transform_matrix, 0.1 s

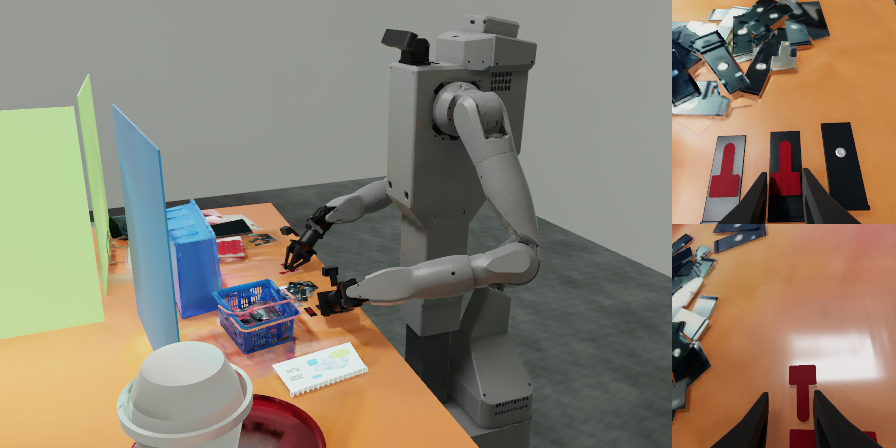R 454 -167 22, 70 33 -63, 23 -94 -24, 27. L 430 136 17, 11 -82 -56, -99 -9 -7, 22. Camera 954 1706 883, -32 -88 -34, -94 34 0
right matrix: 0.671 0.234 0.703 0.454 -0.022 -0.942 0.335 -0.167 0.741 -0.240 -0.627 0.022; gripper: 0.027
left matrix: -0.006 -0.994 0.111 0.430 -0.567 -0.088 -0.819 0.136 0.823 -0.068 -0.563 0.017; gripper: 0.022

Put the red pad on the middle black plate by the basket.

right gripper: 0.028
left matrix: -0.004 -0.993 0.114 0.429 -0.567 -0.092 -0.818 0.136 0.824 -0.068 -0.563 0.021; gripper: 0.029
